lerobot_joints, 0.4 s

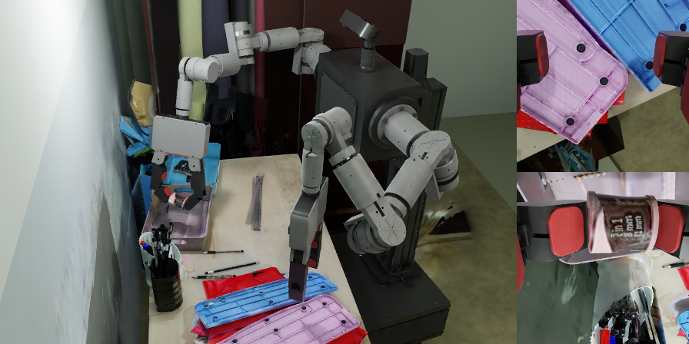R joints 4 102 26 -28 -107 -86 -16, 625 -69 127, 23 26 -94, -81 59 -3, 26. L joints -157 -60 128 -108 -79 132 -23, 383 431 172, 0 -1 -100, -69 -72 1, 106. Camera 874 1408 1261, -29 -77 -56, -94 35 0
{"right_j1.pos": 4.4, "right_j2.pos": 101.8, "right_j3.pos": 26.3, "right_j4.pos": -28.4, "right_j5.pos": -107.3, "right_j6.pos": -85.6, "right_j7.pos": -16.1, "right_grip.pos": 24, "left_j1.pos": -156.8, "left_j2.pos": -59.6, "left_j3.pos": 128.1, "left_j4.pos": -107.6, "left_j5.pos": -79.3, "left_j6.pos": 131.9, "left_j7.pos": -23.2, "left_grip.pos": 100}

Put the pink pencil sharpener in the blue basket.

{"right_j1.pos": 5.5, "right_j2.pos": 102.5, "right_j3.pos": 26.9, "right_j4.pos": -26.3, "right_j5.pos": -107.2, "right_j6.pos": -86.0, "right_j7.pos": -17.2, "right_grip.pos": 16, "left_j1.pos": -156.8, "left_j2.pos": -59.6, "left_j3.pos": 128.1, "left_j4.pos": -107.6, "left_j5.pos": -79.3, "left_j6.pos": 131.9, "left_j7.pos": -23.2, "left_grip.pos": 100}
